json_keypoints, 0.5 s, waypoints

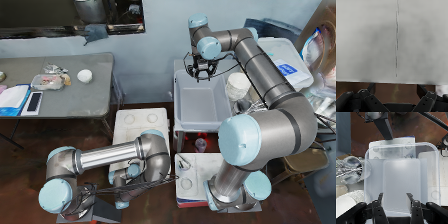R 499 -250 1083, -8 -20 -98, 6 98 -21, 50. L 218 159 350, 11 1 -99, 1 -100 -1, 87. Camera -160 -40 1799, 55 -2 -84, -5 -100 -1
{"right": {"points": [508.3, -225.3, 1199.7, 496.5, -283.9, 1089.9, 500.8, -215.3, 1075.3]}, "left": {"points": [205.4, 157.7, 469.6, 218.7, 105.6, 349.7, 218.0, 212.7, 350.9]}}

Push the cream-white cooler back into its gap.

{"right": {"points": [508.5, -225.4, 1199.6, 496.6, -283.8, 1089.8, 500.9, -215.4, 1075.3]}, "left": {"points": [212.7, 157.9, 469.7, 226.2, 105.6, 349.8, 225.4, 213.2, 351.0]}}
